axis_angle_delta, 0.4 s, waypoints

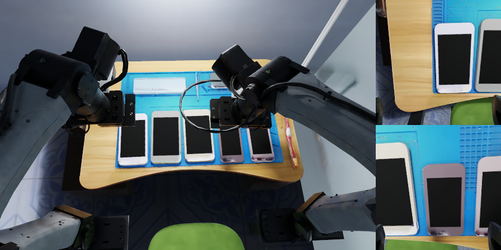R 245 -105 108, 14 4 -99, -2 -100 -5, 91. L 237 192 168, 19 1 -98, 1 -100 -1, 96. Camera -10 40 723, 37 -5 -93, -4 -100 3

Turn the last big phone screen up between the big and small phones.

right position: -0.9 -6.3 2.5; rotation: -0.85 -0.22 0.47 2.5; gripper: 9.8
left position: 0.0 0.0 0.0; rotation: 0.05 1.00 0.00 0.2; gripper: 9.7
